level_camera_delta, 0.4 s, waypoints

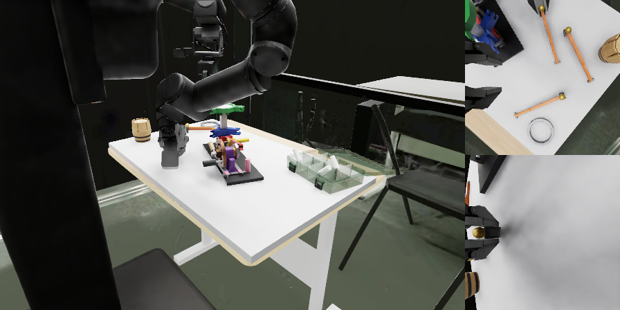R -189 375 909, -7 75 65, -100 -1 -10, 18. L -87 227 1094, -1 100 0, 23 0 97, 33. Camera 402, 0 40 92, 100 0 0

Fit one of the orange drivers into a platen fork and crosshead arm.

R502479498500500500482 L464530539500500501501
